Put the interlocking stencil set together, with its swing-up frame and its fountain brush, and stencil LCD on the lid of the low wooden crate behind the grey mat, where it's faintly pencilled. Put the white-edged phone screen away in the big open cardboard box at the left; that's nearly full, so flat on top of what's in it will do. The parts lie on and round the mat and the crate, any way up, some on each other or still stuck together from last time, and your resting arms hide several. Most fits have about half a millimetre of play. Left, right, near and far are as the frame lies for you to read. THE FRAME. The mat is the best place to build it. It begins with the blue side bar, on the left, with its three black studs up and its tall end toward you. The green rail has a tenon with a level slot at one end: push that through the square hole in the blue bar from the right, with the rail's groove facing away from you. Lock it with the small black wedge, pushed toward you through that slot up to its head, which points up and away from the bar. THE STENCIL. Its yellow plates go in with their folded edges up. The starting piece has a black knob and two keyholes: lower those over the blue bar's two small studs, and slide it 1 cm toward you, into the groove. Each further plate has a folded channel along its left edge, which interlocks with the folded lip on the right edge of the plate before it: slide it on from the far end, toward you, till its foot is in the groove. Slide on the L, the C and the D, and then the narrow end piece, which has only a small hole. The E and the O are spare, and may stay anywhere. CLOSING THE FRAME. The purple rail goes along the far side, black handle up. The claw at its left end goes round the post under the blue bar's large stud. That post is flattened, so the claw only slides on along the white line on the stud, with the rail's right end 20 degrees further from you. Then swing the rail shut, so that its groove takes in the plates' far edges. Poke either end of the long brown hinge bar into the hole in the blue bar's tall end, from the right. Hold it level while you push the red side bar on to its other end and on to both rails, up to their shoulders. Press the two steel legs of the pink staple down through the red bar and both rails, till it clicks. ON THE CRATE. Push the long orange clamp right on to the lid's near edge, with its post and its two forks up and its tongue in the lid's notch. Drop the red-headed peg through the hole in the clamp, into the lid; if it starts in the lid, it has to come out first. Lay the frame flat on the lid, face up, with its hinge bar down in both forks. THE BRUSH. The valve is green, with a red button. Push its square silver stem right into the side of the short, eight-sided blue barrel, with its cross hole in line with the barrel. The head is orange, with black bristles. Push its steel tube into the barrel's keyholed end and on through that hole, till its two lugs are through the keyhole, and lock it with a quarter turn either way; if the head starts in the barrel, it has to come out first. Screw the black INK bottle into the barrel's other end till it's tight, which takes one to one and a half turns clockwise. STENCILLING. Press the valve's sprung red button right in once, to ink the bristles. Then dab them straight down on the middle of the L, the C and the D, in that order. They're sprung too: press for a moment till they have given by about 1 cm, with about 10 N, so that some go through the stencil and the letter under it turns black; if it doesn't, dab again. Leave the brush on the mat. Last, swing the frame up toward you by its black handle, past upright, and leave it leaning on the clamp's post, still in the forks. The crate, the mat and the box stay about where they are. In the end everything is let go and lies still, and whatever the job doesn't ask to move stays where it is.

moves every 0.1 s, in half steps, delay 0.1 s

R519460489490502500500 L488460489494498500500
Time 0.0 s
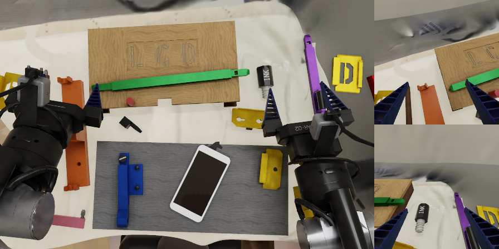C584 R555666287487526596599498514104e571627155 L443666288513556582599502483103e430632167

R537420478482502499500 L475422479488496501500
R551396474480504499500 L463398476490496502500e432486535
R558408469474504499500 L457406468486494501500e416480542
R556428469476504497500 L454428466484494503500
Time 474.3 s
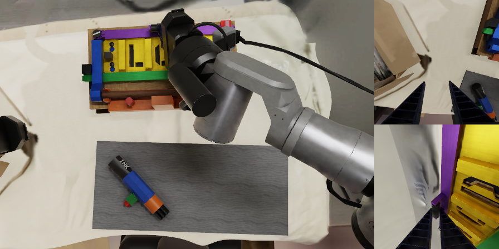C584 R486669317469570565507570429015e561596234 L422656259495598520597500526044e380576203

R494506504
R494504502
R496502498
R496502498
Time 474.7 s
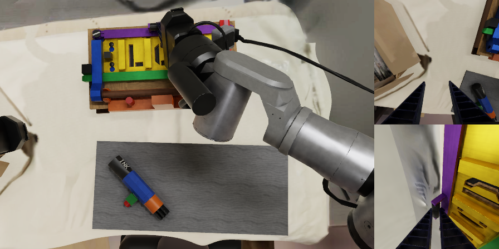C584 R485669318469569565507570429015e560596234 L422656259495598520597500526044e380576203

R498502498
R496502498
R496502498
R496502498
R498502498
R498502498500500500514
R496502498500500500512
R496502498500500500509
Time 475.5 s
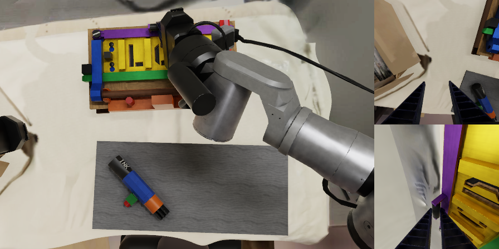C584 R485670318469569565507570429021e560596234 L422656259495598520597500526044e380576203

hold
hold
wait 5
R511480481 L525512487494494490500
R520460459 L549522476487488479500
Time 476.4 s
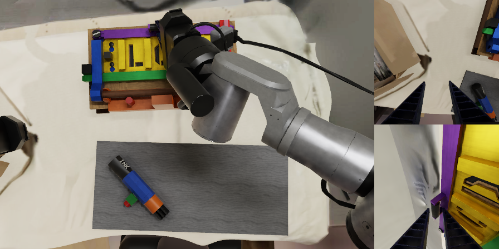C584 R486669317469569565507570429026e561596233 L423656258496598519596499527044e380576203

R512466467 L537518484489492485500
R520474469 L529514489493492488500
R546474468 L537518484489490485500
R556474467 L541520480487490483500
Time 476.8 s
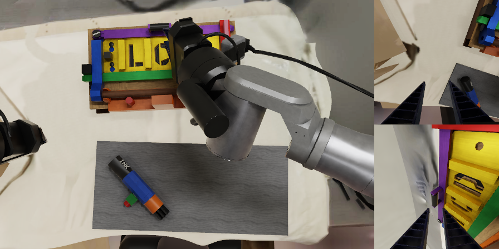C584 R491663310469569565507570429026e571594232 L431660255506599511594490533044e381580203

R550476464 L539520482487490485500
R554478465 L539520482487490485500
R558478467 L541520482487490483500
R556478467 L539520480487490485500
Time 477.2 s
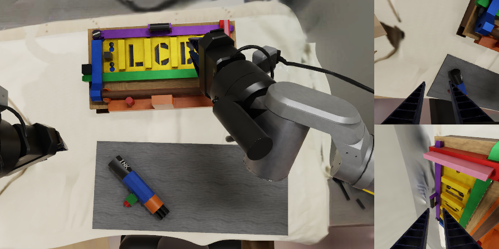C584 R505658303469569566507570429026e587590226 L441664250519598501589482542044e384586205

R556478467 L539520480487490485500
R556480467 L541520482485490485500
R556480467 L539520480485490487500
R556480467 L541520480485490487500
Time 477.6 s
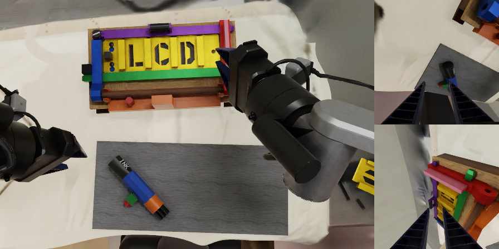C584 R516655297469569566507570429026e597585221 L448667247528596494584479549044e386590205

R554478467 L541520480485490485500
R556478467 L539522482483490485500
R556478467 L539522482483490487500
R552482468 L537518482484492489500
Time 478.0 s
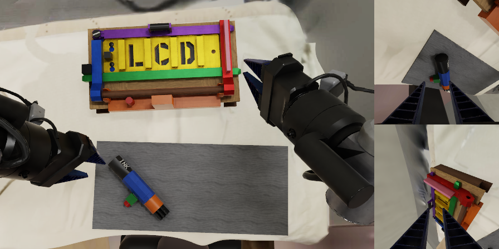C584 R528650291469569566507570429026e607578213 L457671243538591485578477558044e389596206

R529488479 L523512487490494494500
R523490483 L518510491492496494500
R525488483 L520510491492496494500
R529490485 L518510491492496496500
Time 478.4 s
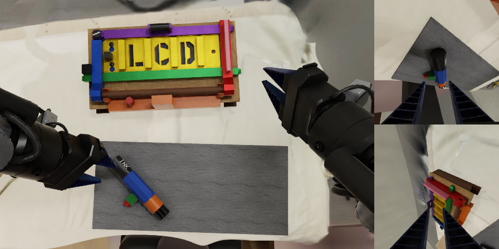C584 R536648287469569566507570429026e612572207 L462674240544588480575477562044e392599206

R519492487 L514508491492496496500
R515492489 L512506493494496496500
R510494490 L510506494496498498500
R510494492 L510504494496498498500
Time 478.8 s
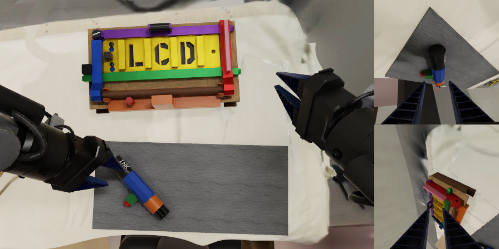C584 R541646284469569565507570429026e614568203 L465676239547585477572477565044e393602206

R510494492 L508504494496498498500
R510494492 L508504496496498498500
R508494492 L508504496496498496500
R504496494 L506502496
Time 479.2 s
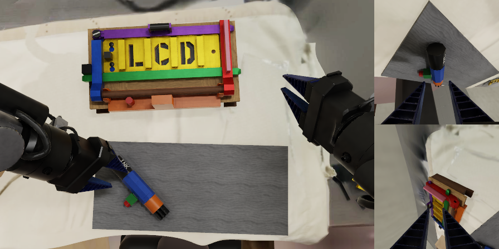C584 R543646283469569565507570429026e615566201 L467676238549584476571478567044e394603206

hold
R496498498
R496496500
R498498500
hold
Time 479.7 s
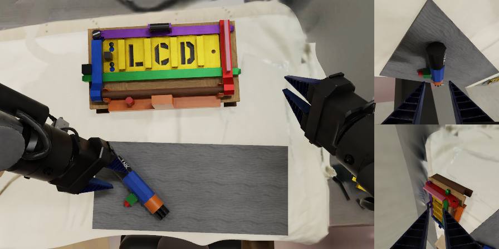C584 R543646283469569565507570429026e615566200 L467676238550583476571478567044e394603206

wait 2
L510518496
L518532491
L515530487
L510524490
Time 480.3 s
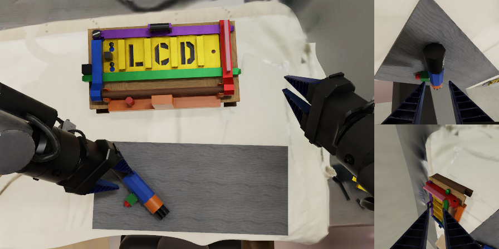C584 R543645283469569565507570429026e615566200 L470680237550583476570477567044e396605206

L508522494
L508520494
L506516496
L504514494
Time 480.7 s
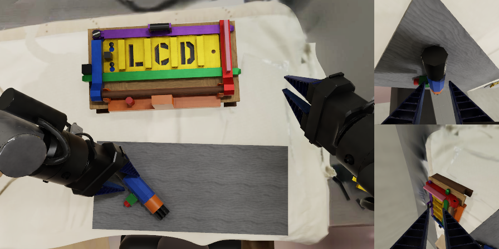C584 R543645283469569565507570429026e615566200 L472684236550583476570477567044e398607205

L504514494
L502512496
L502510498
L502512498
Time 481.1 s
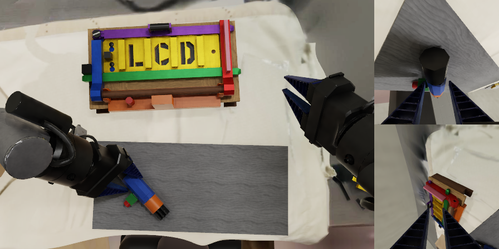C584 R543645283469569565507570429026e615566200 L473686235550583476570477567044e399608205

L502508498500500502460
L498504498500500502460
L498502500502500500469
L498502500502500500470
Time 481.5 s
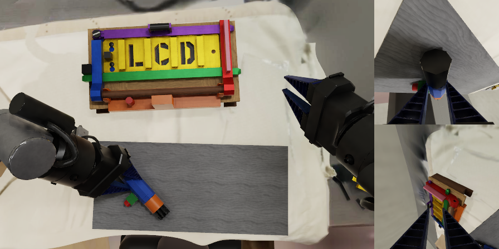C584 R543645283469569565507570429026e615566200 L474687235550583476570478567032e399609205

L498502500500500500470
hold
hold
hold
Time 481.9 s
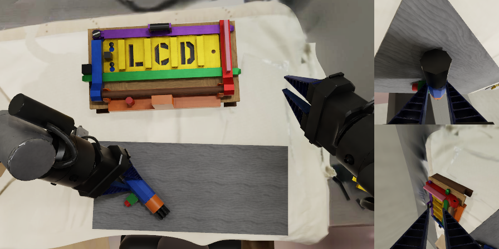C584 R543645283469569565507570429026e615566200 L474687235550583476570477568032e398608205

hold
L498468500
L498434500
L503400518510506496490
L509388528520512493490
L510384537525514489490
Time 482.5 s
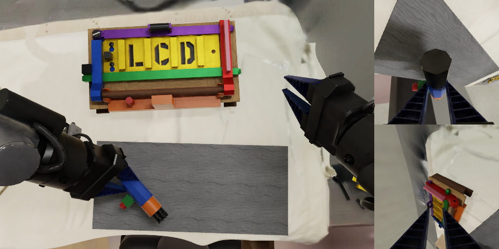C584 R543645283469569565507570429026e615566200 L474670237550584479572473564032e394602206

L508386536525514489490
L508388544531516489490
L510388547535518490490
L510402549534518492490
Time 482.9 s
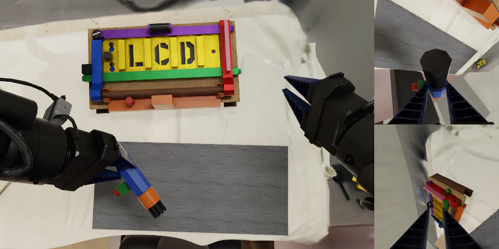C584 R543645283469569565507570429026e615566200 L475650244555583489575458551032e390595209

L510418551534518492490
L512438549534516492490
L510452549534516494490
L510472551536516496490
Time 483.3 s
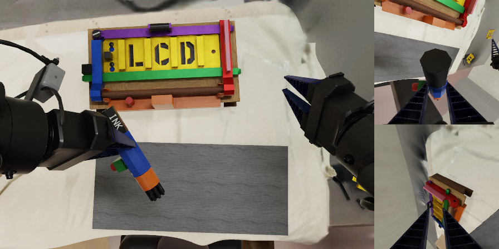C584 R543645283469569565507570429026e615566200 L477635254559581502577444529032e389590211

L509484553536516496490
L512492547534516496490
L510494549536514498490
L510496549536514500490
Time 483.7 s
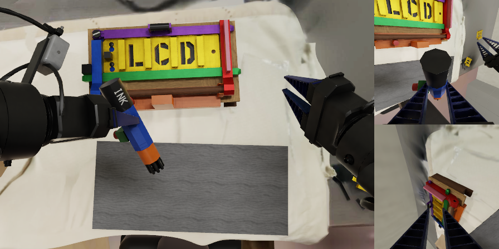C584 R543645283469569565507570429026e615566200 L479632266561577518578438500032e390590212

L512496547534514500490
L510498547534514500490
L508500546534514502490
L510500547536512504490
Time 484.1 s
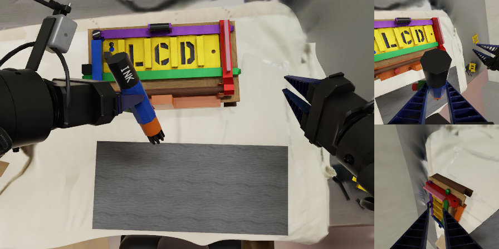C584 R543645283469569565507570429026e615566200 L480632275563572529578441478032e391592212

L510500547536512504490
L512506545536512506490
L510512547534510506490
L510518545534510508490
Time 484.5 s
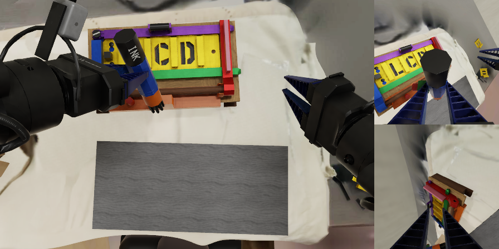C584 R543645283469569565507570429026e615566200 L482633285563565542577453456032e393596211

L508524546536510508490
L510528545534510510490
L508532546534508510490
L507518526520504505490
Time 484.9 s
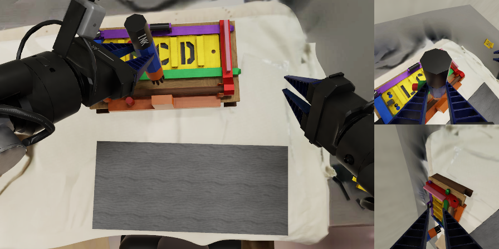C584 R543645283469569565507570429026e615566200 L484638295563557553575473440032e396600211

L503518520516502505490
L507514530524504507490
L507520528522504507490
L503518518514504505490
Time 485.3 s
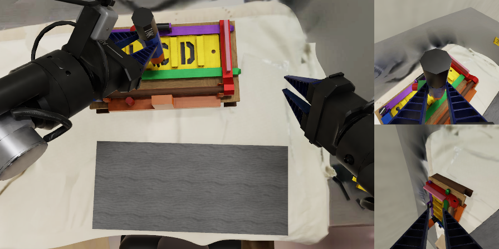C584 R543645283469569565507570429026e615566200 L485642301562551560575486435032e399604211

L501518512508502504490
L502514510506500502490
L504510508506500500490
L502510506506502502490
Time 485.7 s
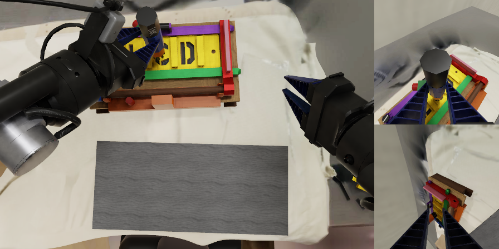C584 R543645283469569565507570429026e615566200 L485646304561549563574493433032e401606210

L502512506506502502490
L502510508506500502490
L502506506
hold
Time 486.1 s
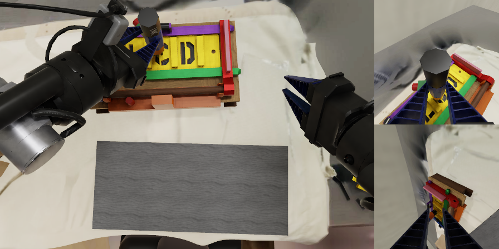C584 R543645283469569565507570429026e615566200 L485648305560548564574496433032e402607210

hold
L502496500
L502496500
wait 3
L504514498
L506526498
L504532496
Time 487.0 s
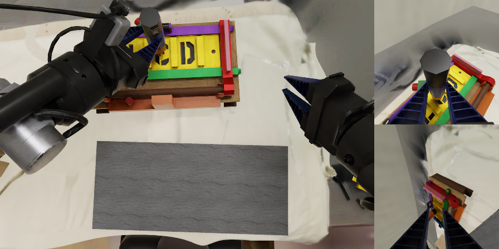C584 R543645283469569565507570429026e615566200 L487650305561547564574496433032e403608210

L502522498
L502518498
L500518500
L498518500
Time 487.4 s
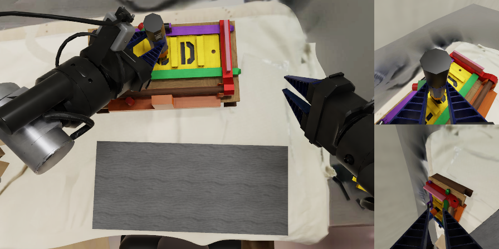C584 R543645283469569565507570429026e615566200 L487653305561547564574497433032e404610210

L498520498
L498524496
L496528496
L496522496
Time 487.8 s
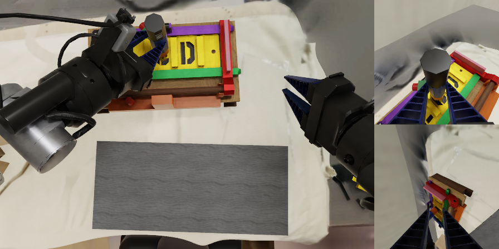C584 R543645283469569565507570429026e615566200 L487654306561546565574497433032e404610210

L496518494
L496514494
L496514494
L496516494
L496516494
L496514494
L496516494
L496516494
L496516494
L496516494
L496516494
L494518492
L494520492
L492524490
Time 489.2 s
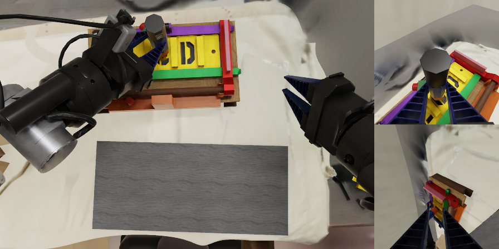C584 R543645283469569565507570429026e615566200 L487655306561546565574497433032e405610209

L493526488
L492524490
L492524490
L492524490
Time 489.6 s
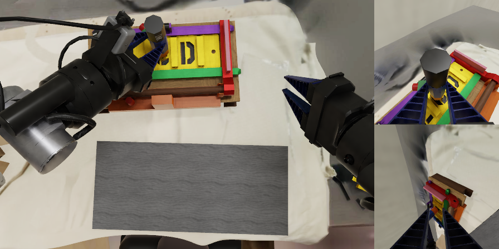C584 R543645283469569565507570429026e615566200 L487655305561545565574497433032e404610209

L492524490
L492524490
L492524490
L492524490
L492524490
L492524490
L492524490
L492524490
L492524490
L492526490
L492528490
L494512492496500502490
L496496496498500502490
L498482498
L498472498
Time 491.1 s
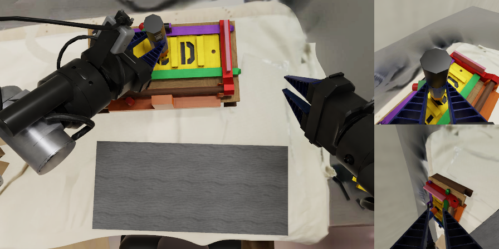C584 R543645283469569565507570429026e615566200 L487653305561545565574497433032e405610209

L526470497
L554462503498500500490
L548474498
L542498502
